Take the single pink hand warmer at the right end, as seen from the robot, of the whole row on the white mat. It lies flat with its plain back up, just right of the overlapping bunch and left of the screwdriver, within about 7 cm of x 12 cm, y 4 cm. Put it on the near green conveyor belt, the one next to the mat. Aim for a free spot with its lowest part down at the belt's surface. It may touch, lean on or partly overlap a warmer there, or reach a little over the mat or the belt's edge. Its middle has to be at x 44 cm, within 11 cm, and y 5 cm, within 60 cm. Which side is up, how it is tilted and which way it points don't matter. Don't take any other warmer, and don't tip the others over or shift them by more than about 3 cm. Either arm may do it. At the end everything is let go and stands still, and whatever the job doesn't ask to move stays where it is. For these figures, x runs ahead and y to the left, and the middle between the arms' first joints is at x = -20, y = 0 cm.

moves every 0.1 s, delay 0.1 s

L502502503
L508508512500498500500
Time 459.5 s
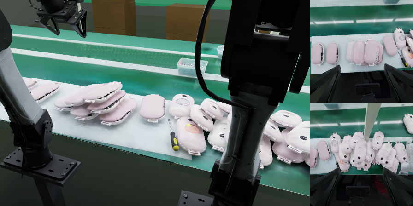C530 R570543387512589545595503468098 L433543433514588545594501467098

L518518524499496500500
L531531534498493499500
L542544538497490499500
L552552537498487499500
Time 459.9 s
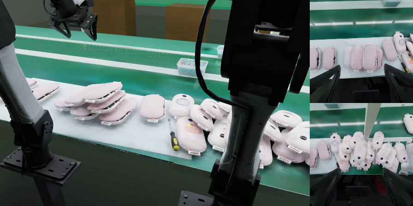C530 R570543387512589545595503468098 L443551444515588546595500468098

L561559531499485499500
L567564523500483498500
L570567512501482497500
L568567501503481496500
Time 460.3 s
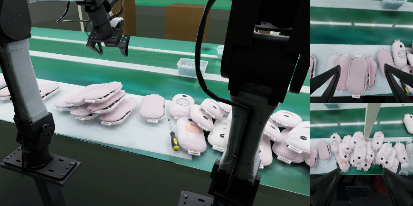C530 R570543387512589545595503468098 L469571454514586548597498475098

L563563491504481495500
L553557484504482495500
L541549482504483495500
L529538484504485496500
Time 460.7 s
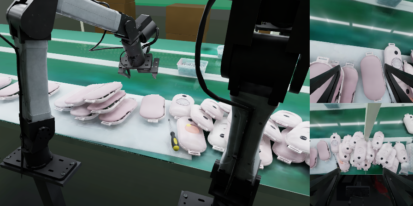C530 R570543387512589545595503468098 L492591449514584553599492486098

L515525490503488497500
L503512497503491498500
L497505502503494500500
L497503502502496501500
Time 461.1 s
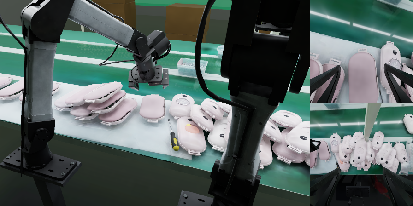C530 R570543387512589545595503468098 L497597446512582556599490494098

L498503501
L499503501
L499503501
L499503500
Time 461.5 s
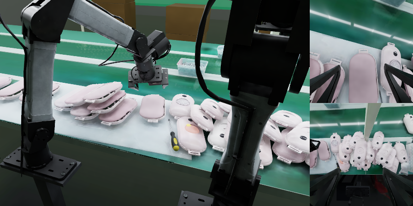C530 R570543387512589545595503468098 L496597446511582556599489496098

L499503500
L499503500
L499503500
L499503500
L499503500
L499503500
L499502500
